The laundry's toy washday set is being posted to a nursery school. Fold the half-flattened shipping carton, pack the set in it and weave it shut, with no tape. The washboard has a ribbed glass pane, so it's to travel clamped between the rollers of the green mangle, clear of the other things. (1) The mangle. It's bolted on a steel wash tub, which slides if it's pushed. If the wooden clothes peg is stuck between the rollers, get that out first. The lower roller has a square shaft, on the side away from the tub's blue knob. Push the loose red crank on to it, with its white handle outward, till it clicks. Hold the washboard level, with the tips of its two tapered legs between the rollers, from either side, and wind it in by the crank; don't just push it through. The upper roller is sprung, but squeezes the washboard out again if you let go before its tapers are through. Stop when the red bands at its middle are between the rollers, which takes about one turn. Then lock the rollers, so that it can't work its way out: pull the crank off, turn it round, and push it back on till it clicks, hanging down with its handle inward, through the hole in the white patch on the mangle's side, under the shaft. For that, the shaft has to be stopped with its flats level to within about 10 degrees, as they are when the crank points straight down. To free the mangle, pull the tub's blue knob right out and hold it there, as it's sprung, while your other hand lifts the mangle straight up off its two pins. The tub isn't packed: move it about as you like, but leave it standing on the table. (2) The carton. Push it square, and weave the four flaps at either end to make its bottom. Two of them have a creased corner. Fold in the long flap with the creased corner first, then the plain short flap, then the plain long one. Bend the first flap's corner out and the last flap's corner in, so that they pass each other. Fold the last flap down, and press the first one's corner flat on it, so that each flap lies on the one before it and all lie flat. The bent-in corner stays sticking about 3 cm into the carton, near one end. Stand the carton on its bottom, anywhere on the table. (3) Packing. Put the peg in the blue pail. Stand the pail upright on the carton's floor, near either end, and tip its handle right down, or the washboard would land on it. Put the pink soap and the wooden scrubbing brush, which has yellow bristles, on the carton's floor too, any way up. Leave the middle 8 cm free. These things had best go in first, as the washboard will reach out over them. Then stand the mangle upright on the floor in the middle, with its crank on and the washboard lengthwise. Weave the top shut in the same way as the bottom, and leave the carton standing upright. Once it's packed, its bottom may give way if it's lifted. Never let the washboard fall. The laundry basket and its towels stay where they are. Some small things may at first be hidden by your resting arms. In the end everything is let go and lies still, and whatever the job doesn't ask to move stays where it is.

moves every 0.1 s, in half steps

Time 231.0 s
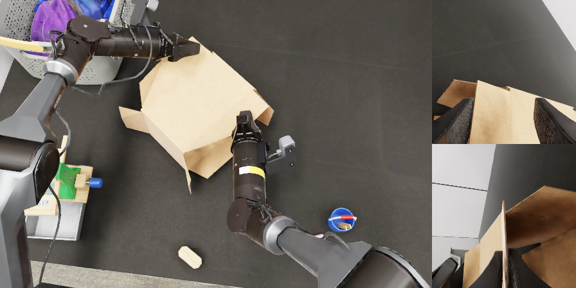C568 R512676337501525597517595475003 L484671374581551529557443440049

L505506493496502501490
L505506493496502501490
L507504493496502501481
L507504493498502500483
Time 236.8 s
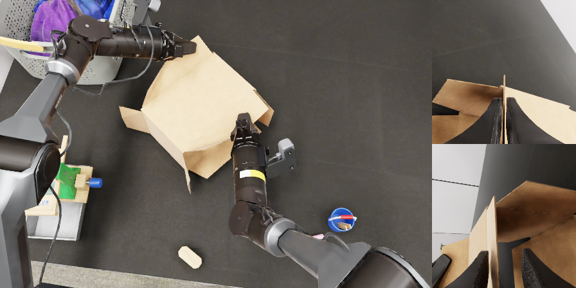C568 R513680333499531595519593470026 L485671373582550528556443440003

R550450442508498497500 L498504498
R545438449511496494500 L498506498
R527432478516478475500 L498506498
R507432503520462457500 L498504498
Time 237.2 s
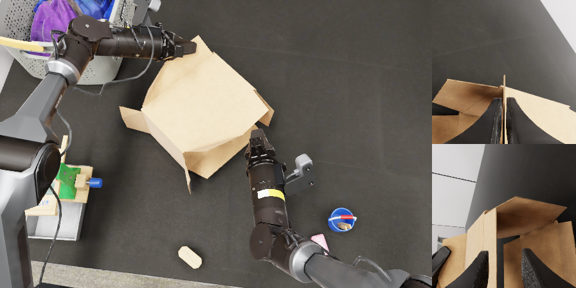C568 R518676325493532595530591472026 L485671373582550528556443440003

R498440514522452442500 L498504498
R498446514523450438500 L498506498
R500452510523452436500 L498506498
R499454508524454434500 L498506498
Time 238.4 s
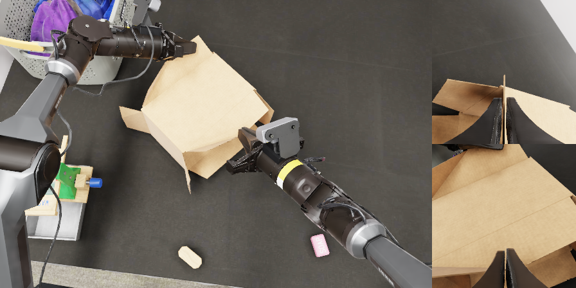C568 R510671324448548571585527544000 L485671373582550528556443440003

R534458537527480449500 L498504498
R527462546526488458500 L498504498
R500470551521492479500 L498506498
R476482554513496494500 L498504498
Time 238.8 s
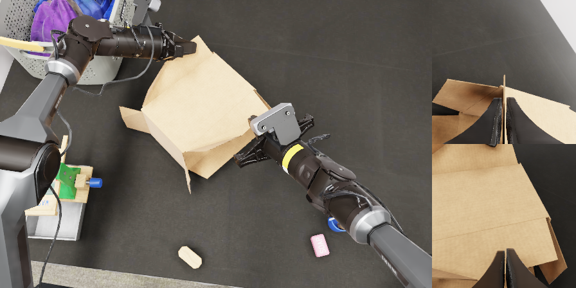C568 R514671331455553572586502552000 L485671373582550528556443440003

R472498543510496502500 L498504498
R477504532509498507500 L498506498
R484516517509498507500 L498504498
R489520510511496508500 L498504498
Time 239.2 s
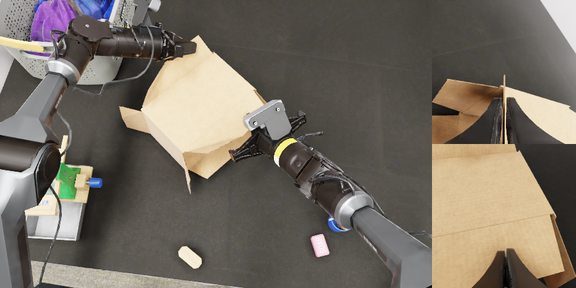C568 R513678334457555571586501551000 L485671373582550528556443440003

R486528512512496510500 L498504498
R482538517511498508500 L498504498
R477540524511500508500 L498504498
R474538528511500508500 L498504498
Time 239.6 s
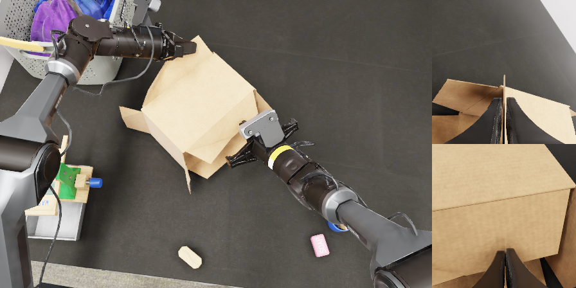C568 R511690335456555571585501552000 L485671373582550528556443440003

R463516536511500508500 L498504498
R453490548511500508500 L498504498
R460466545514500510500 L498504500
R475454534516500510500 L498504500
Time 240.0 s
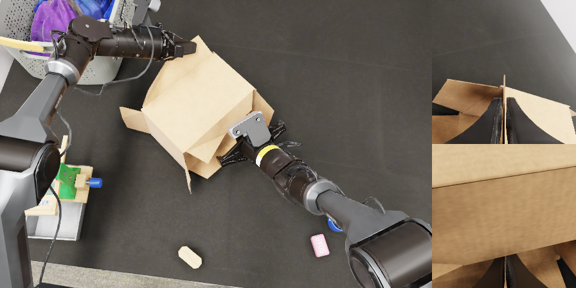C568 R506698338456557569585502552000 L485671373582550528556443440003

R484448527516500510500
R488446524516500510500 L498504500
R487446522516500512500 L498504500
R487446522516500512500 L498504500
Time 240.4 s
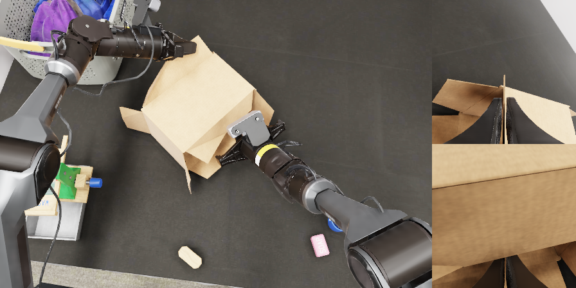C568 R506698339456557569585501552000 L485671373582550528556443440003

R517446504516500512500 L498504500
R546446483516500510500 L498504500
R576456482516500510500 L498504500
R596464493516500510500 L498504500
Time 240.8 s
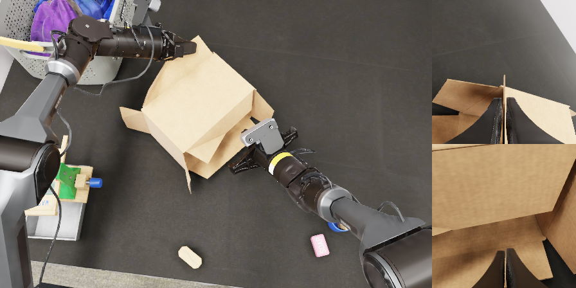C568 R513698334456557569585501552000 L485671373582550528556443440003

R602474519516498510500 L498504500
R602478535518496509500 L498504500
R574470562518482509500 L498504500
R546466578514470510500 L498504500
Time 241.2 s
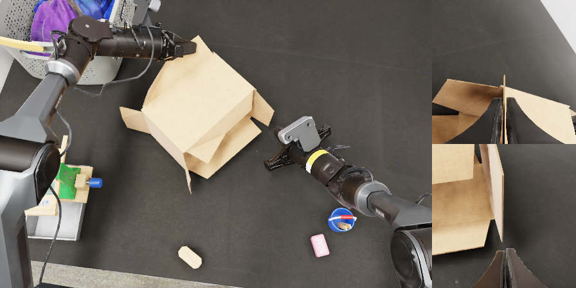C568 R532701339454556569584501555000 L485671373582550528556443440003

R500454581514474510500 L498504500
R464446570512482510500 L498504500
R447452536511490508500 L498504500
R445462510509494509500
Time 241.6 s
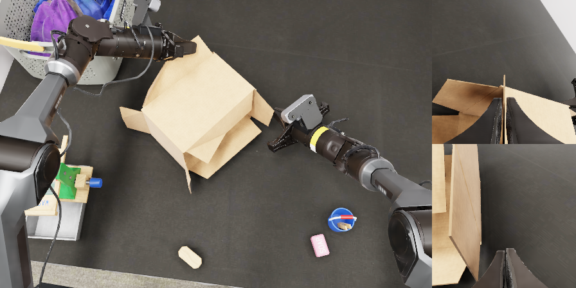C568 R530699348447553566579501562000 L485671373582550528556443440003

R451480483509496507500 L498504500
R455492468507498507500
R445490470507498507500
R431476482509498509500
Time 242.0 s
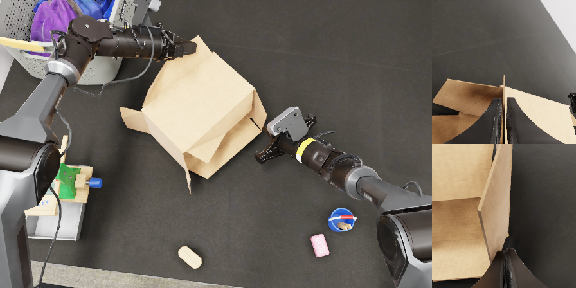C568 R524703343448555565579502562000 L485671373582550528556443440003

R420462506511498508500
R418458523511498508500
R434458532511498508500
R449456536511498508500
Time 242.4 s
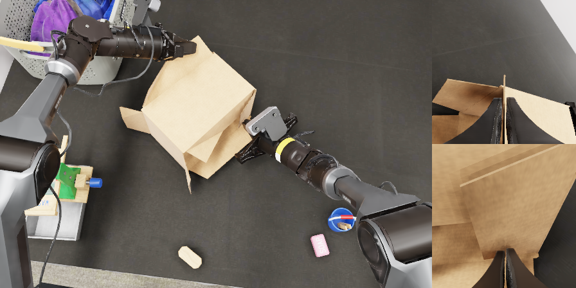C568 R513703343448555565579501562000 L485671373582550528556443440003

R466456527511498508500
R477458520512498510500
R480458517512498510500
R480456517512498512500
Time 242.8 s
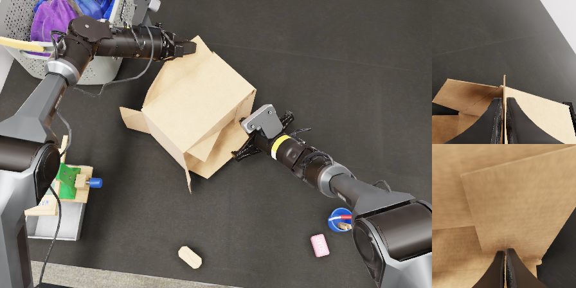C568 R512703344449556565579501562000 L485671373582550528556443440003

R480454517512498512500
R480454517512498512500
R480452517512498512500
R480452517512496512500
R480454515512496512500
R480452517514496510500
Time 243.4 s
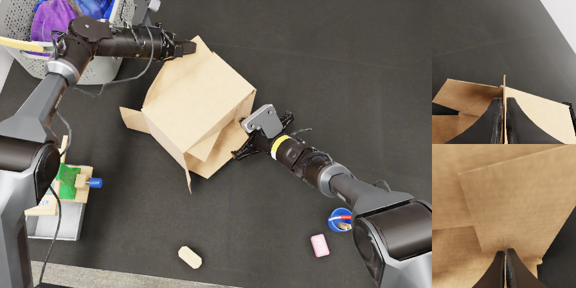C568 R512704344449556565579501561000 L485671373582550528556443440003

R482452517514496510500
R482452517514496510500
R480452517514496510500
R482452517514498510500
R482452517514496510500
R480452515514496510500
R480452515512496510500
R480452515512496510500
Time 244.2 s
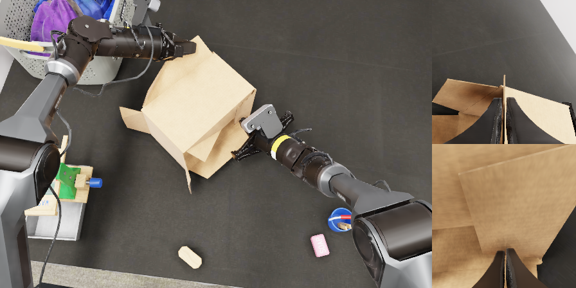C568 R512704344449556565579501561000 L485671373582550528556443440003

R482452517514496510500
R482452517514496510500
R482452517514496510500
R480452517514496512500
R482452517514498512500
R482452517514496512500
R480452515514496510500
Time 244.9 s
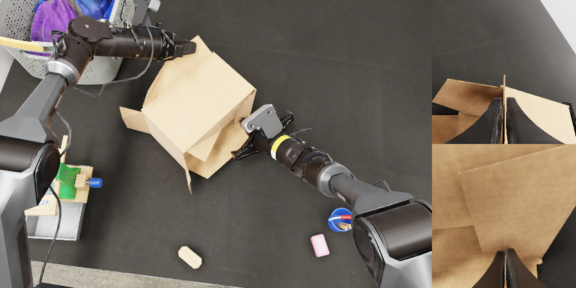C568 R512704344449556565579501561000 L485671373582550528556443440003

R480452515514496510500
R480452515514496512500
R480452515514496512500
R480452515514496510500
R480452515514496510500
R480452515514496512500
R480452515514496512500
R488454504514500510500
R495454491512504510500
R507460465512512510500
R516460449514518512500
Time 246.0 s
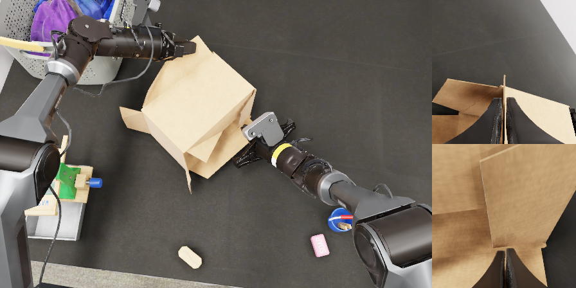C568 R513705339451557566581502558000 L485671373582550528556443440003

R519458453516518512500
R511462456520512513500
R504466461524506512500
R499470464524502512500
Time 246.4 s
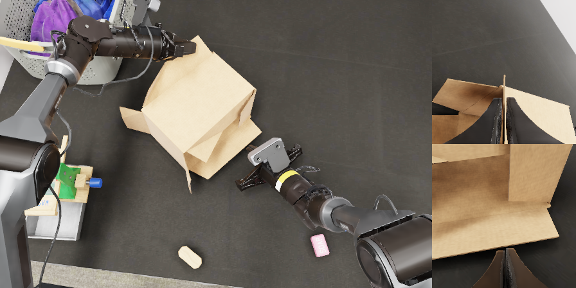C568 R516707327454555570585502553000 L485671373582550528556442440003

R496466476524502512500
R493468491522502513500
R492474499520502511500
R490480503518502509500
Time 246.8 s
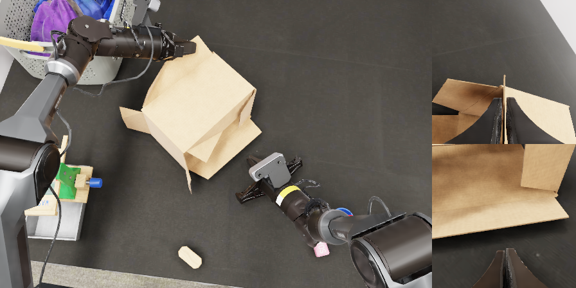C568 R516709322453551572585502553000 L485671373582550528556442440003

R493480505516502510500
R493478507516502510500
R493478509515502508500
R491478509515502508500
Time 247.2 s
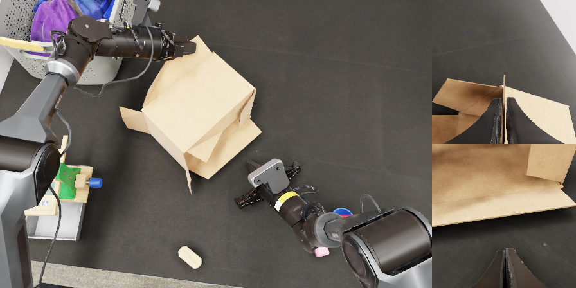C568 R515711320453550573585502553000 L485671373582550528556442440003

R491478509513502508500
R494472511513502508500
R496468515513502508500
R496468515513502508500
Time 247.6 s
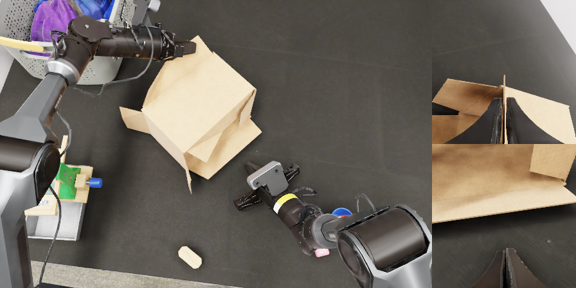C568 R515712320453550573585502553000 L485671373582550528556442440003

R496468515513502508500
R496468515513502506500
R496468515511502506500
R496470515511502506500
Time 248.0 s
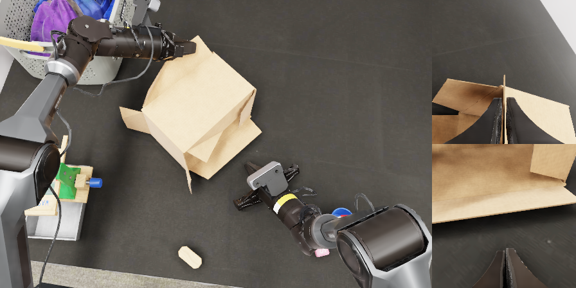C568 R515712320453549573585502553000 L485671373582550528556442440003

R498470514511502506500
R498468514511502506500
R496468515511502506500
R496468515511502506500
R496468515511502506500
R498470514511502506500
R498470514511502506500
R498470512511502506500
R498472512511502506500
R498472512511500506500
R496472513511500506500
R498474512509500507500
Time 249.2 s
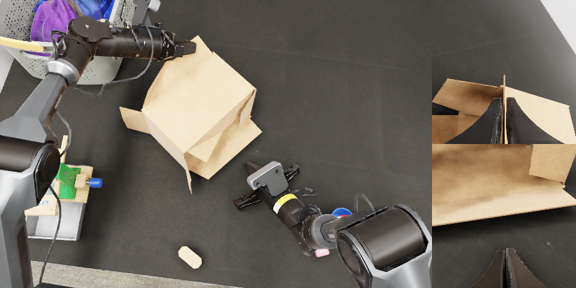C568 R515712320453548574585502553000 L485671373582550528556442440003

R498474512509500505500
R498474512509502505500
R496474511509500505500
R498474512509500505500
R498474512509500505500
R498474512509502505500
R484482527511500506500
R472490545511498506500
R463486552511498506500
R463484550509498505500
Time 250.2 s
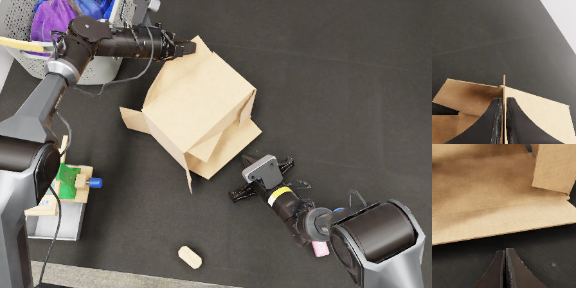C568 R511712325452546575584501554000 L485671373582550528556442440003

R475484532507500503500
R485486521505500503500
R489474518505500505500
R487462520505502505500
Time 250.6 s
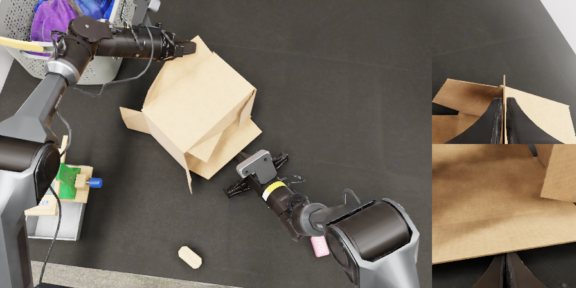C568 R509712327451546574584501554000 L485671373582550528556442440003

R482452525505502505500
R477440532507502505500
R466432544509500507500
R458428553511500508500
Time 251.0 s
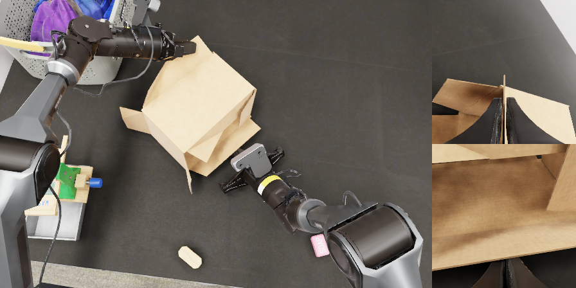C568 R506710330452549573584501555000 L485671373582550528556442440003

R454434558512502510500
R452440558514502510500
R461446548514502510500
R472452539514500510500
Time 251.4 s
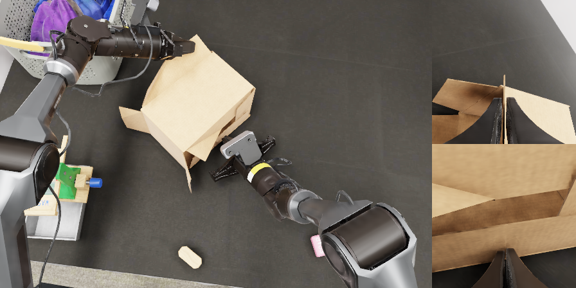C568 R502708335453550573584501554000 L484671373581550529556443441003

R478452530514500510500 L504500497
R482454525514500510500 L506500497
R483454523514500510500 L507500495
R483454523514500510500 L507500495
R493452493518504513500 L509500495
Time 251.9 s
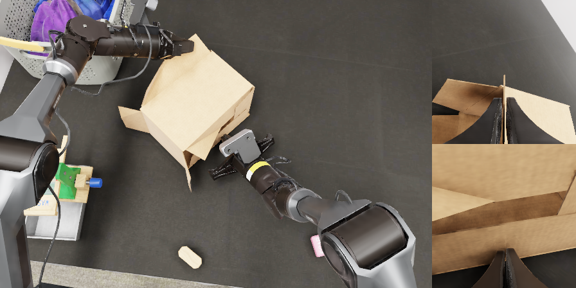C568 R501708335453550573584501554000 L483671374581550529557443441003

R504448463525508516500 L507500495
R506446432529514518500 L507500495
R506444420529516516500 L507500495
R486438419526520514500 L509500495
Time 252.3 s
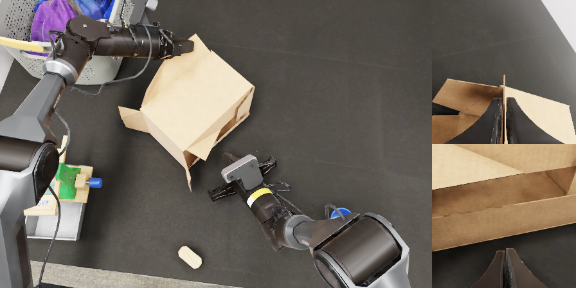C568 R501706322455542579587501549000 L483671374581550529557443441003

R464434423522522513500 L507500495
R450436441520520511500 L507500495
R447438459516518510500 L509500495
R452446503513514508500 L509500495
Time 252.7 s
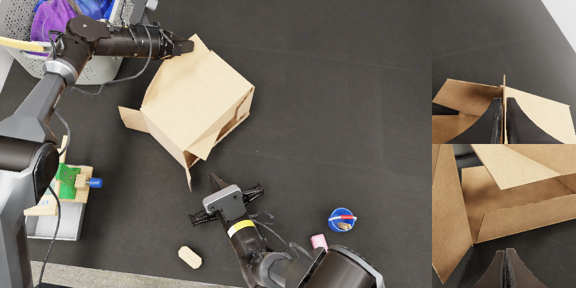C568 R493701310461536585591500541000 L483671374581550529557443441003

R453448539513510508500 L507500495
R463456550511506508500 L509500495
R474468540507502505500 L507500495
R488478528507502503500 L507500495
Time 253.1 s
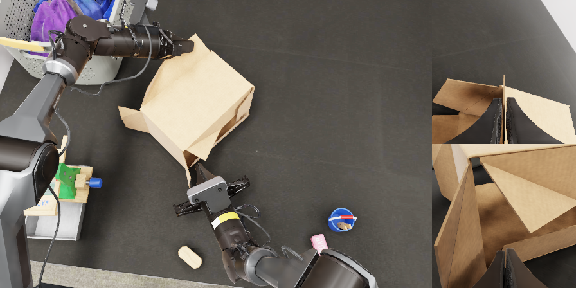C568 R487698315462534586592501540000 L483671374581550529557443441003

R497480521507504503500 L509500495
R505470517507504505500 L507500495
R509462519507504505500 L507500495
R515448520507504505500 L507500495
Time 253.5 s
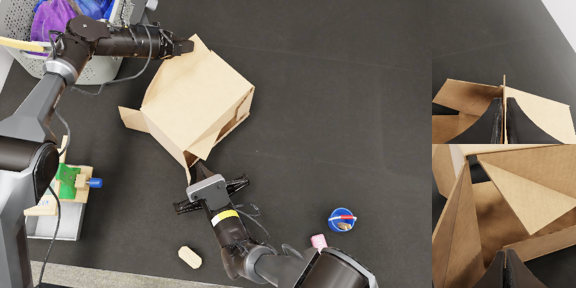C568 R487698316463535586592501540000 L483671374581550529557443441003

R519436521509502505500 L507500495
R525432520509502505500 L509500495
R527432518507502505500 L509500495
R525432516507502505500 L509500495
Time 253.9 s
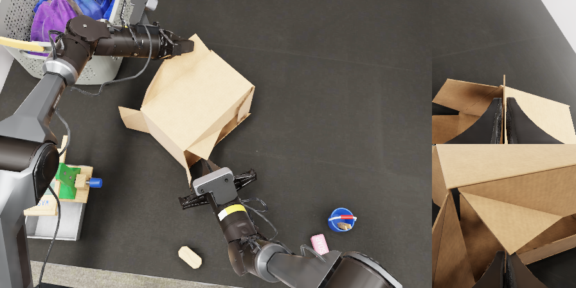C568 R491692317463536586592501539000 L483671374581550529557443441003

R521426521511502504500 L509500495
R518424526513502506500 L509500493
R516424526513502506500 L507500495
R510436523513500506500 L507500495
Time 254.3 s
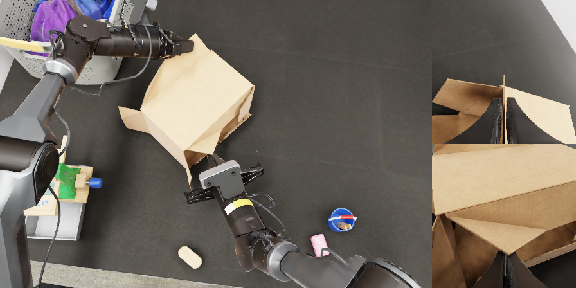C568 R494687318464536586592501539000 L483671374581550529557443441003

R505448517513500506500 L507500495
R500462512513500506500 L507500495
R499470508511502506500 L507500495
R495492495511502506500 L509500495
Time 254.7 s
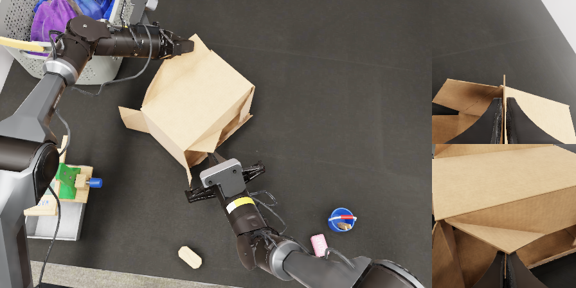C568 R494687319463536586592501539000 L484671374581550529557442441003

R493516481511502506500 L507500495
R514524457511502506500 L507500495
R535522440509502505500 L507500495
R542524447500482500500 L507500495
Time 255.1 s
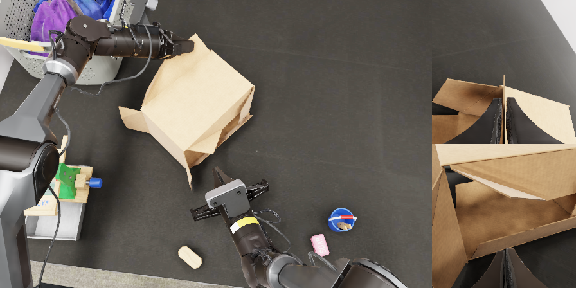C568 R497695310463537585592499540000 L484671374581550529557442441003

R538528460490462498500 L507500495
R521510481492466499500 L507500495
R503488493499480504500 L507500495
R492474503505492507500 L507500495
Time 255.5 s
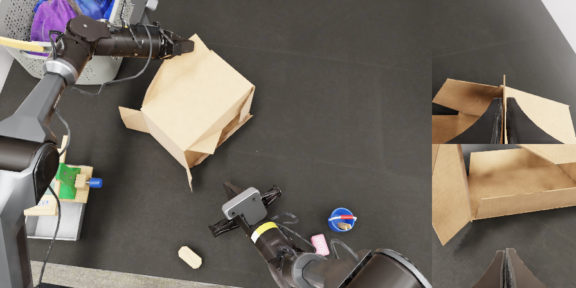C568 R502700305452545576584500554000 L484671374581550529557442441003

R493472507507498507500 L507500495
R495472509507500507500 L507500495
R495472509507500507500 L507500495
R495474509507500507500 L507500495
R495474509507500507500 L507500495
R497474509507500507500 L507500495
R497474509507500507500 L507500495
R495474509507500507500 L507500495
R498474510507500507500 L507500495
R498472510507500507500 L507500495
